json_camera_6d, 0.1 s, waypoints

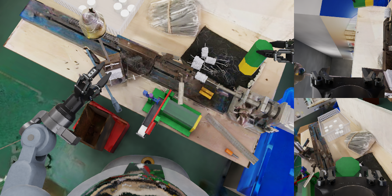R 383 -164 810, -64 -25 73, 72 -52 46, 58. L -126 -91 776, 66 -74 13, 11 27 96, 81. Camera 1044, 0 -27 -96
{"right": {"position": [0.383, -0.164, 0.810], "rotation": [-0.260, -0.820, -0.510, 0.723, -0.516, 0.460], "gripper": 0.058}, "left": {"position": [-0.126, -0.091, 0.776], "rotation": [0.745, 0.617, -0.255, 0.106, 0.268, 0.958], "gripper": 0.081}}

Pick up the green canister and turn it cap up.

{"right": {"position": [0.363, -0.150, 0.785], "rotation": [-0.308, -0.798, -0.519, 0.652, -0.574, 0.495], "gripper": 0.048}, "left": {"position": [-0.106, -0.087, 0.775], "rotation": [0.705, 0.685, -0.185, 0.055, 0.208, 0.977], "gripper": 0.080}}
